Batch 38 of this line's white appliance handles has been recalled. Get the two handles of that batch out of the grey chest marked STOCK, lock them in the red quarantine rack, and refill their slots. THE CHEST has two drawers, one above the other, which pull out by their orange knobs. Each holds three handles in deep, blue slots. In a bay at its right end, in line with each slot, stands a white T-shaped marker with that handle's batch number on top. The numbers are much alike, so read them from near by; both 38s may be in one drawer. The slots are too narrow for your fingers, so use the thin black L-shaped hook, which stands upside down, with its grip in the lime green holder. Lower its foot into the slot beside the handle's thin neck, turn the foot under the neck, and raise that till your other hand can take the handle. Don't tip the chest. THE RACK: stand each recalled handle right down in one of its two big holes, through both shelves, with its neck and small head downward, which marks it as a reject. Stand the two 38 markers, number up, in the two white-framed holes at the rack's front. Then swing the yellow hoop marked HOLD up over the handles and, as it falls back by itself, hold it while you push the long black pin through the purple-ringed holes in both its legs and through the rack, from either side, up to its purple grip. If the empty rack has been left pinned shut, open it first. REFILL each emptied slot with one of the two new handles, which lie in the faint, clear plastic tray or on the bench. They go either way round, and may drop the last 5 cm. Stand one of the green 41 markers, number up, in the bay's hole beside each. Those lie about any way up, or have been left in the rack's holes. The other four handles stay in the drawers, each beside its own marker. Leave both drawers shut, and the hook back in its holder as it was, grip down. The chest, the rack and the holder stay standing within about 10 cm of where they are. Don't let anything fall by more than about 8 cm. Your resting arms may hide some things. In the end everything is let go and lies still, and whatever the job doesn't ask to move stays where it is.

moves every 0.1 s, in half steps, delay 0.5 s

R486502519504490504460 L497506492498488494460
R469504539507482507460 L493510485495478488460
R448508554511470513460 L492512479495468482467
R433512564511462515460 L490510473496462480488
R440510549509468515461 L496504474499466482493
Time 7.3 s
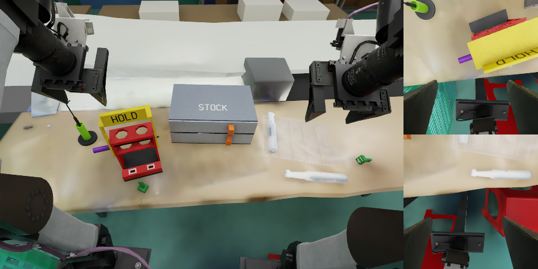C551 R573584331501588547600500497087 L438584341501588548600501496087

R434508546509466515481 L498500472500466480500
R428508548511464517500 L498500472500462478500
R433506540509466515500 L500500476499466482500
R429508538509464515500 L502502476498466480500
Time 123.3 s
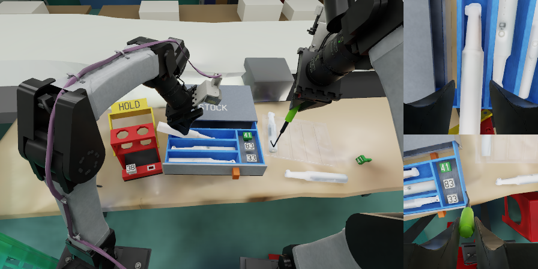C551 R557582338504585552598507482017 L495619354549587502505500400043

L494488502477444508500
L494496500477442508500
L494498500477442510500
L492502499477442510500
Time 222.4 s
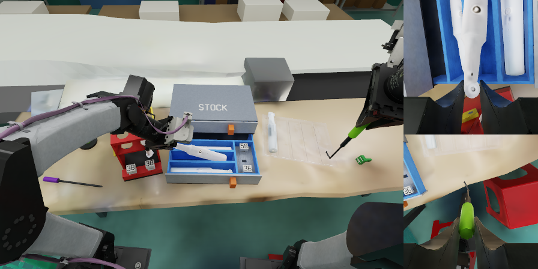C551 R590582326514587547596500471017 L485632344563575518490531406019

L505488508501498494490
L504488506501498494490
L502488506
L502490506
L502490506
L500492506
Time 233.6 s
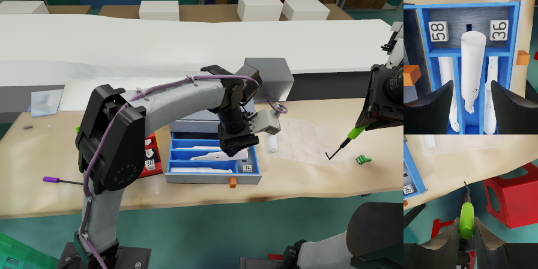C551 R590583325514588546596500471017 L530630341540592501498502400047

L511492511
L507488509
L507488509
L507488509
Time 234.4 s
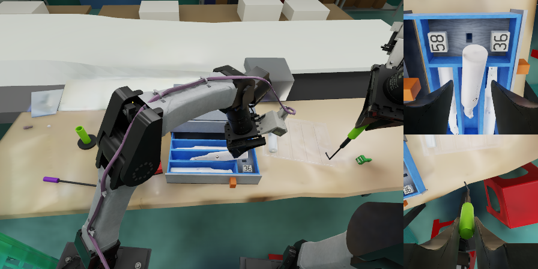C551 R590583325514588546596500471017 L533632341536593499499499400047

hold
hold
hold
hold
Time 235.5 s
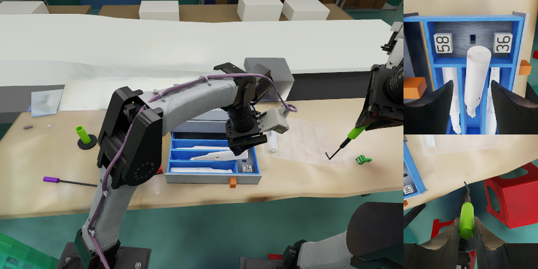C551 R590583325514588546596500471017 L534631342537593500499501400047

L499546492498506504500
L497546492498504504500
L495538490499504506500
L500518496500504502500
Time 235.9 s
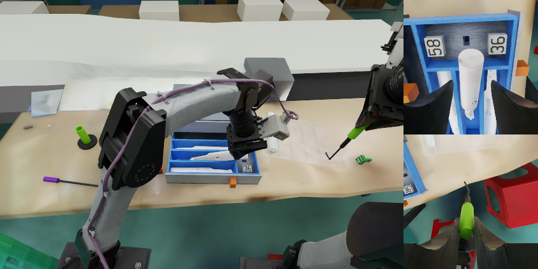C551 R590583325514588546596500471017 L534634340535594499495501400047

L506502503502504498500
L504500506
L504500506
L506500505
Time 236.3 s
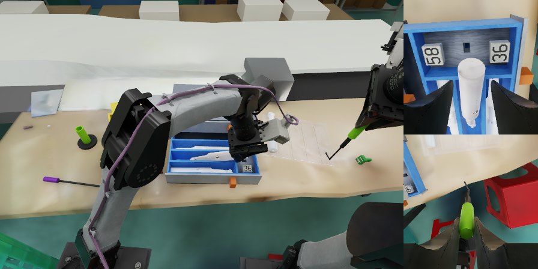C551 R590583325514588546596500471017 L536637341535594500494502400047

L504500506
L504500504
L504500504
L502500502
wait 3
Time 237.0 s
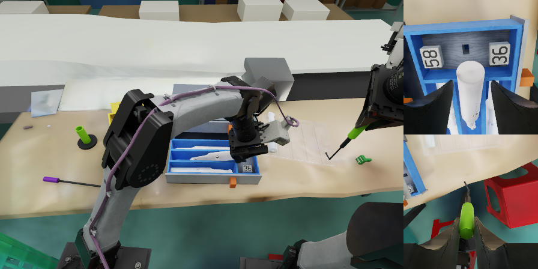C551 R590583325514588546596500471017 L536638340534594499494502400047

hold
L500500498500500500460
L500500498500500500460
L498500498500500500471
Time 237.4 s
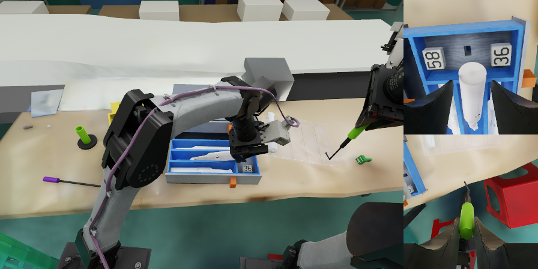C551 R590583325514588546596500471017 L537638341535594500492503400047

L498500498500500500471
L498500498500500500471
L496478500
L492454503500498500490
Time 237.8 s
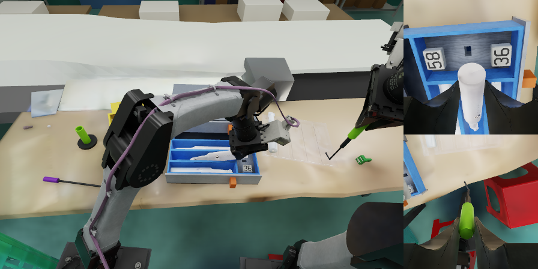C551 R590583325514588546596500471017 L537638341535594500492503400029

L494424504
L503402508
L478404500507490487490
L447418492508482479490
L416422483510476471490
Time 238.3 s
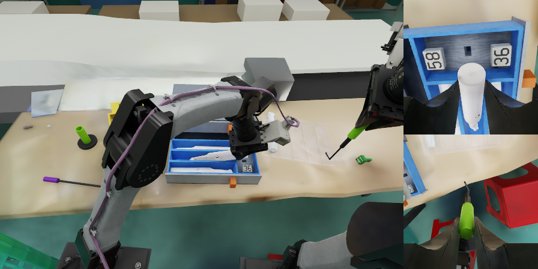C551 R590583325514588546596500471017 L536637341535594500492503400030

L406408484513470463490
L406404486515466459490
L408416484511466461490
L406424484509466461490
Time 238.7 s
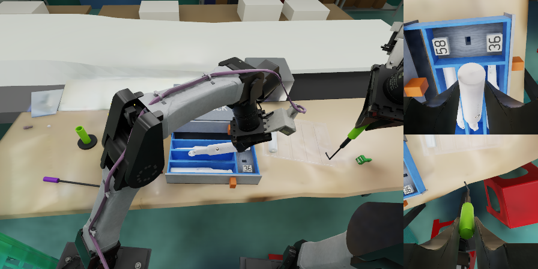C551 R590583325514588546596500471017 L535626340536593500492503400030

L408426484509468461490
L408422482509468459490
L410418481510470457490
L410422479510470457490
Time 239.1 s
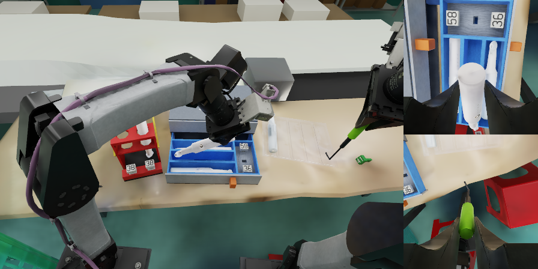C551 R590583325514588546596500471017 L521614339553583515508513401030

L410428477508472457490
L412432475508472457490
L414434477508474457490
L418434475508476457490
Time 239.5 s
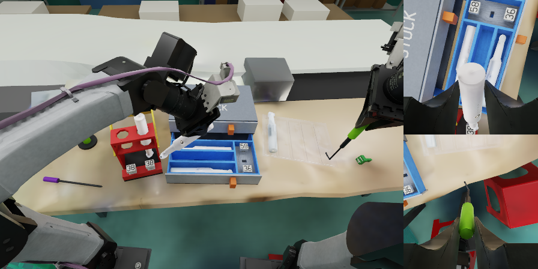C551 R590583325514588546596500471017 L505602338565568532528518406030

L419434473508478457490
L423436472508480455490
L425436472508482455490
L434444479509486459490
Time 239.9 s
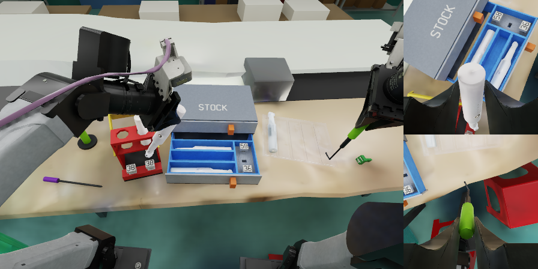C551 R590583325514588546596500471017 L489589337571549551549519415030

L443452485511490463490
L459464487507494467490
L466482501506496473490
L469492511506498479490
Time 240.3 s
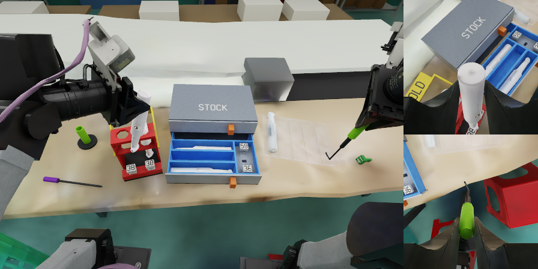C551 R590583325514588546596500471017 L471577336567528568567515428030

L469500517504496482490
L473506514501494484490
L477510514497494484490
L481518512495494486490
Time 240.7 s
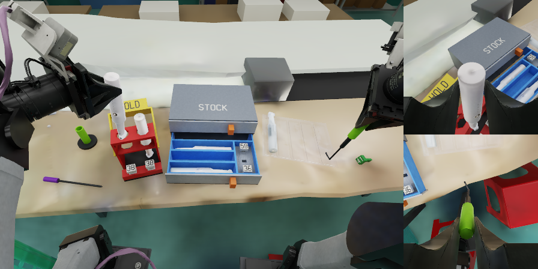C551 R590583325514588546596500471017 L459568337562508578577513437030

L487524507493494489490
L488526505493494491490
L488524505495494492490
L488520505498494494490
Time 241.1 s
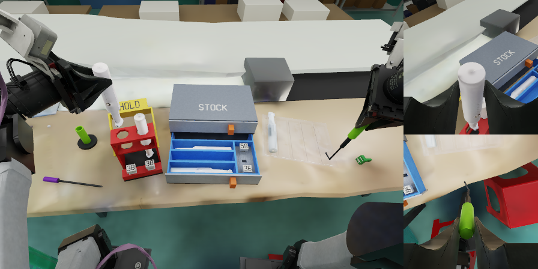C551 R590583325514588546596500471017 L454565340561498579578517440030

L488520505498494494490
L488518503498494494490
L490512501496494494490
L490508501496494494490
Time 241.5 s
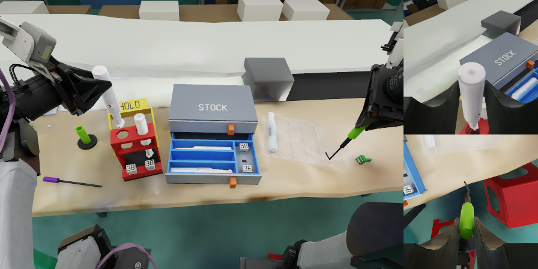C551 R590583325514588546596500471017 L453568342561496579579515440030

L492504501498494494490
L492506501498494494490
L492506501496494494490
L492506501496496494490
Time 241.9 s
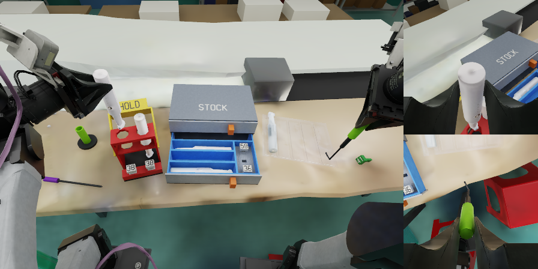C551 R590583325514588546596500471017 L452570342560495580579515441030

L494504500496496496490
L496504500
hold
L496500502
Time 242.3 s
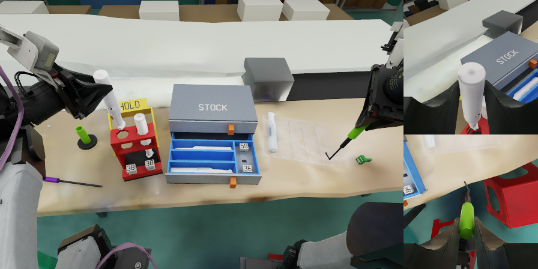C551 R590583325514588546596500471017 L452571342560495580580514441030

L496500502
hold
hold
hold
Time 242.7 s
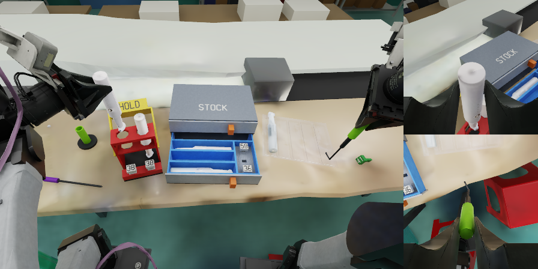C551 R590583325514588546596500471017 L452572342560495580580512441030

hold
hold
hold
L498500502
L494504504498498498490
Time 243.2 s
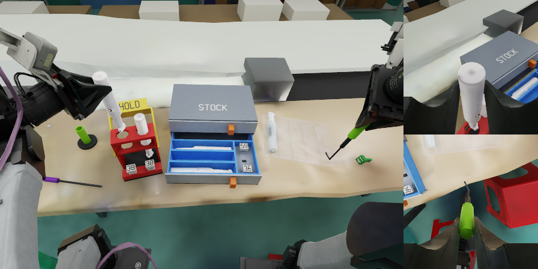C551 R590583325514588546596500471017 L451572342559496581581511442030

L494506504
L493508507496496498490
L493510507496496496490
L491510509496496496490
L491514511494498497490
L491520515492498495490
L491522515492498495490
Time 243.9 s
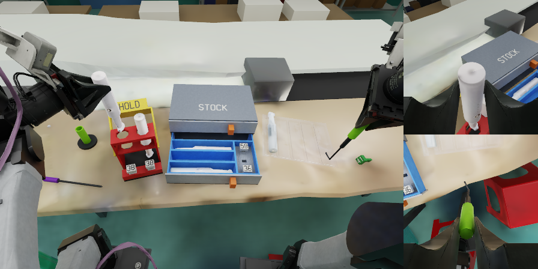C551 R590583325514588546596500471017 L451572343558496581581510443030

L491522515492500495490
L493526515490500495490
L493528515489500493490
L499530508494502497490
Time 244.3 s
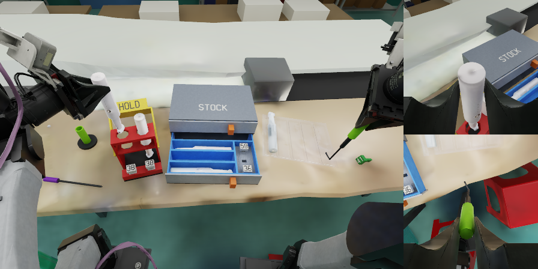C551 R590583325514588546596500471017 L449574344556498583583506444030

L502532502
L506530500500504502490
L506520498
L506516498504504504490
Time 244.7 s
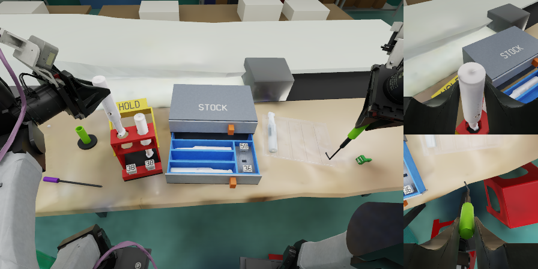C551 R590583325514588546596500471017 L447578347555501583583500445030

L508516497504504504490
L508518495504504504490
L510518495504506504490
L509514493504506504490
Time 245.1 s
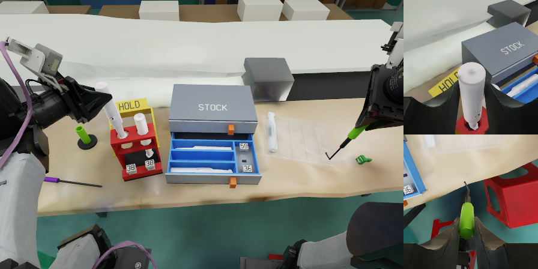C551 R590583325514588546596500471017 L447583348555502583583497445030

L509508493504506504490
L510504495504504504490
L508498495506504503490
L508498495506504503490
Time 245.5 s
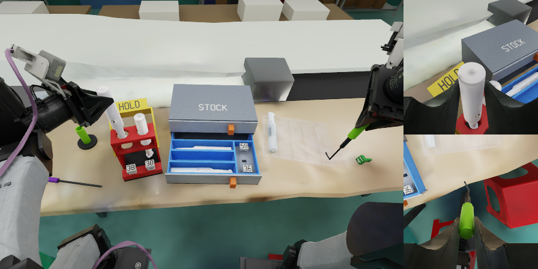C551 R590583325514588546596500471017 L447586348555502583584497445030

L509498493504506504490
L509500493502506504490
L508498495
L508500495
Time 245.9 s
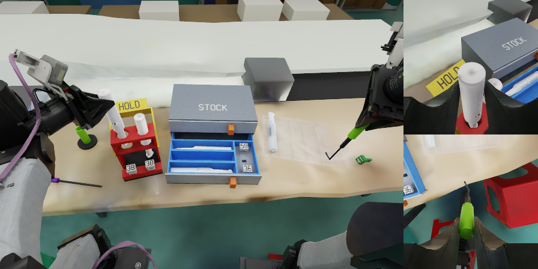C551 R590583325514588546596500471017 L447588348555502583584497445030

L506500498
L504500498
hold
hold
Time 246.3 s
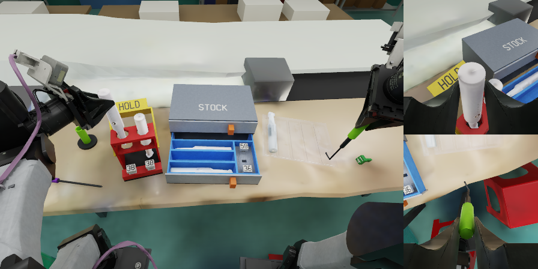C551 R590583325514588546596500471017 L447587348555501583583499445030

hold
hold
L504508500
L510516499502502500490
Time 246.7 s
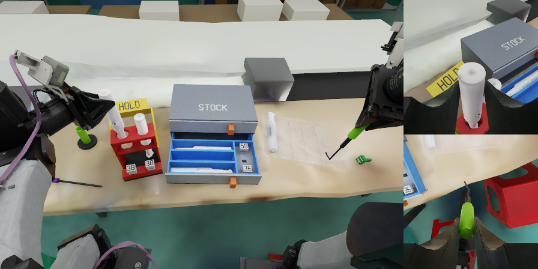C551 R590583325514588546596500471017 L447587347557502582582500443030

L506528500
L506532500
L504534500
L504536502
L504538502
L502540504
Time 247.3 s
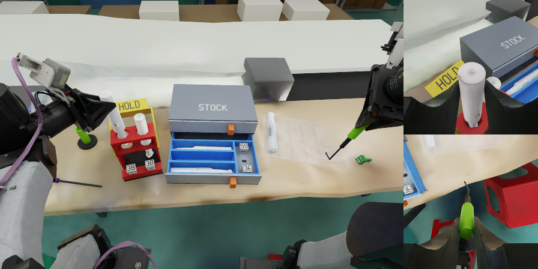C551 R590583325514588546596500471017 L448589347557501582582501443030

L502538504
L502534504
L502528502
L502524502
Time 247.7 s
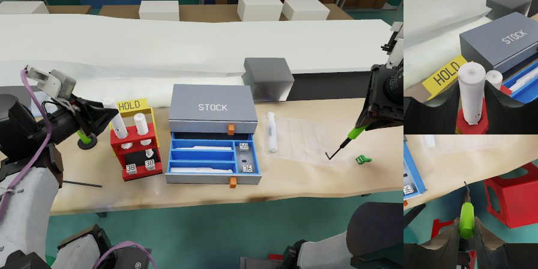C551 R590583325514588546596500471017 L448594347557501582582502443030

L502524502
L502522504
L500516502
L496512502
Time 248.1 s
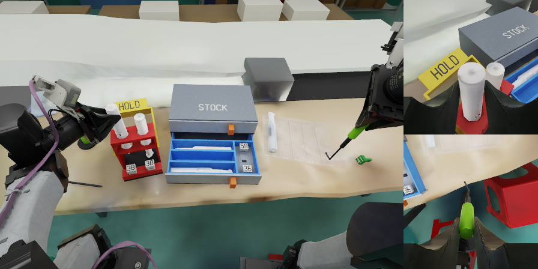C551 R590583325514588546596500471017 L448599347557501582582502443030

L498508502
L498508502
L500506500
L500506500
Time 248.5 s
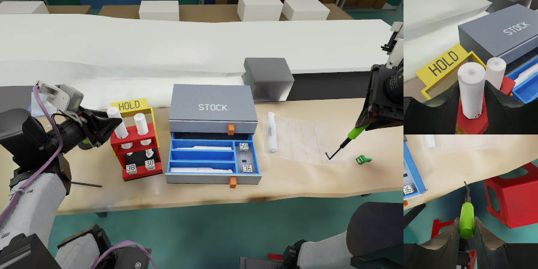C551 R590583325514588546596500471017 L448602347557501582582502443030

L500506500
L500506500
L500504502
hold
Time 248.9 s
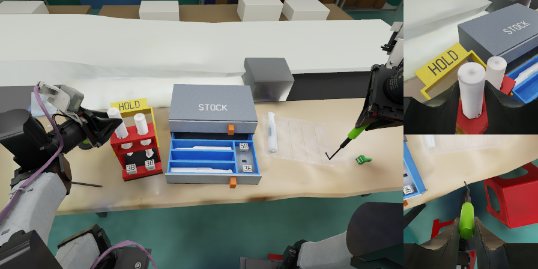C551 R590583325514588546596500471017 L448602347557501582582501443030

hold
hold
hold
L500506500
L500510500
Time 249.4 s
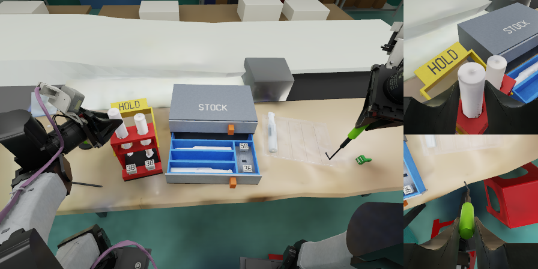C551 R590583325514588546596500471017 L448603347558501582582501442030

L500518500500498500490
L498520500
L498522500
L498524502
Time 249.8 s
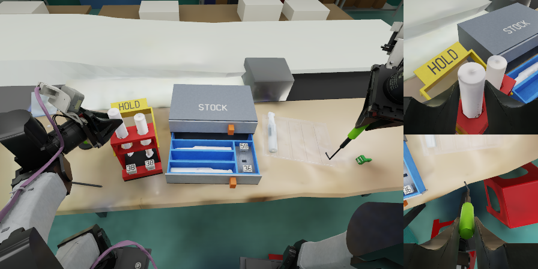C551 R590583325514588546596500471017 L448603347558501582582501442030

L498516502
L498516502
L498514502
L498514502
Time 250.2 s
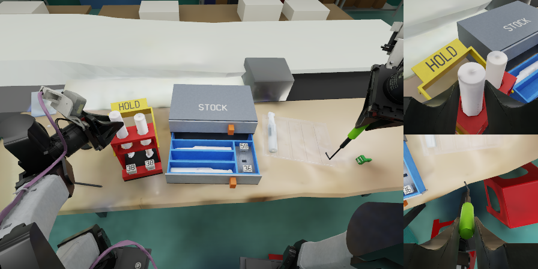C551 R590583325514588546596500471017 L448606347558501582582501442030

L498516500
L498516500
L498514500
L498510502
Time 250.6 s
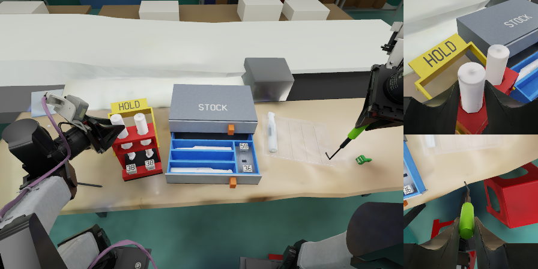C551 R590583325514588546596500471017 L448609347558500582582502442030

L498504502
hold
hold
hold
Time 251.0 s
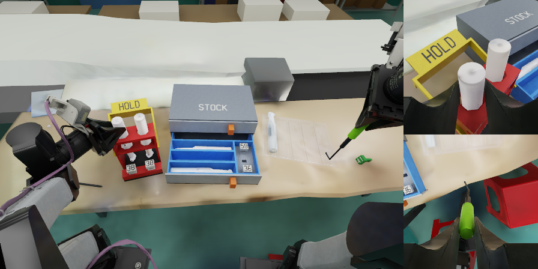C551 R590583325514588546596500471017 L448611347558501582582501442030

L498500500502500500521
L498500500502500500521
L500502500498500498518
hold
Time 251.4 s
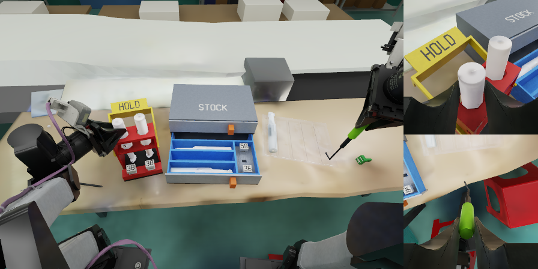C551 R590583325514588546596500471017 L448612347558501582582501442030

hold
hold
R488504521507502507490 L488496481502500502500
R477506542515504515490 L477492462504500504500
R463510561522508524490 L481482437500502496484
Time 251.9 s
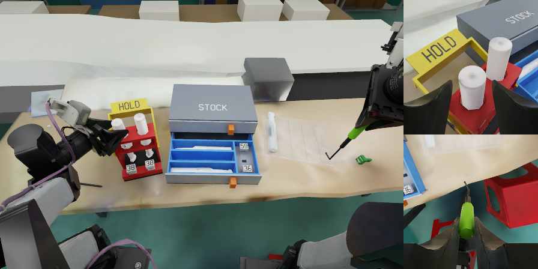C551 R590583325514588546596500471017 L448611347558500582582502442050

R442512571525506534490 L498478424495506486484
R443508557519504533490 L511480435495508484491
R436506553519504537490 L529484441486510475500
R431504562521504540490 L540482445479510464500
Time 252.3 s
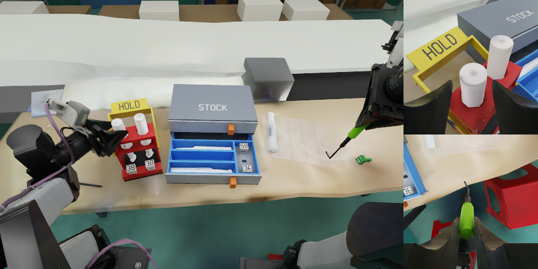C551 R591583327514587548596501470017 L447612346556500583583502444050

R438506549517502537490 L535484457481508469500
R430504546515502541490 L538482477477506462500
R424500550518500543490 L542480493476506456500
R431498540513498537490 L532480499483502465500
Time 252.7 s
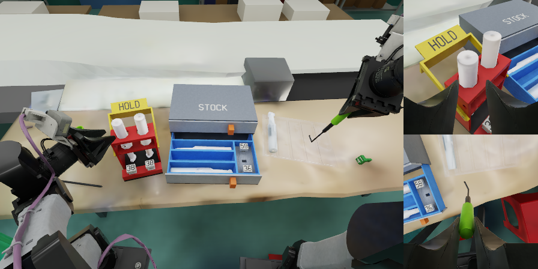C551 R586584337507581558594514468017 L444608336555498584584498445034

R425496536512498543490 L533476515483500463500
R419494541514496545490 L541470529483498459500
R428496530509496539490 L528472528487496467500
R422494525508494544490 L525462534489492465500
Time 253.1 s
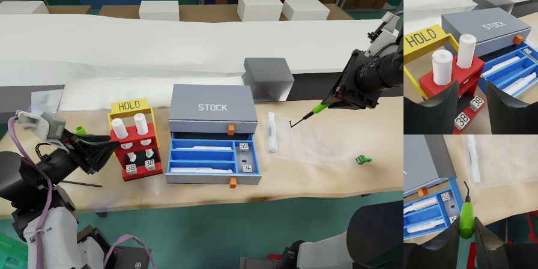C551 R579585346497574567590531469017 L450604330558496581579481442034

R414490529510492547490 L533454539489494459500
R427492518505492540490 L525456532493494468500
R421492511502490544490 L527452532489492465500
R415488515504488546490 L537442533489494463500
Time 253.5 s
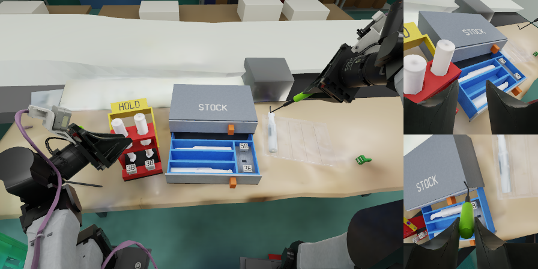C551 R570584354485567573583549473017 L459602331562493578570461441034

R399486512502484554490 L551434532488498457500
R392486505499482556490 L549432534486496453500
R393484493495480559490 L548432528484494451500
R394482485493478557490 L548426526486494449500
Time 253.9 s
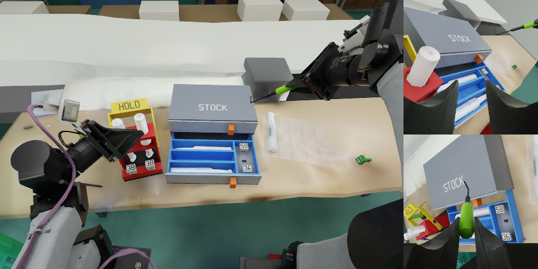C551 R560583360471558577572566478017 L466600334561488578560442444034

R398480476489474557490 L548424520486494449500
R399482470487472555490 L548428518484496449500
R402484460482468554490 L547428512482496449500
R408486453480468550490 L545426510484496451500
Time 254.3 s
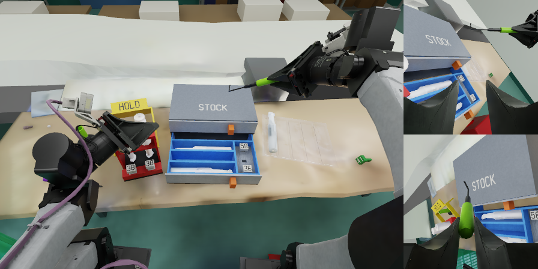C551 R548582364456547577559580485017 L476596336563485576545427448034

R432488459481474538490 L525436510491494463500
R442488459481476532490 L517438515491492465500
R449488460484476527490 L519440512493494468500
R449492460486476525490 L523438510495498468500
